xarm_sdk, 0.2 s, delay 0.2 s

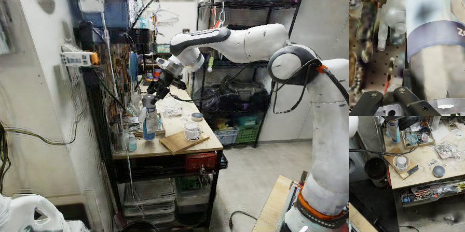R 722 160 257, 17 66 -74, -98 21 -3, 64. Camera 87 641 560, 62 -65 -44, -72 -70 1
arm.set_servo_cartesian([721.6, 159.8, 256.9, -177.4, 42.6, -100.3])
arm.set_gripper_position(616)

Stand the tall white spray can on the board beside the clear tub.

arm.set_servo_cartesian([662.3, 117.8, 267.3, -180.2, 41.8, -102.5])
arm.set_gripper_position(231)
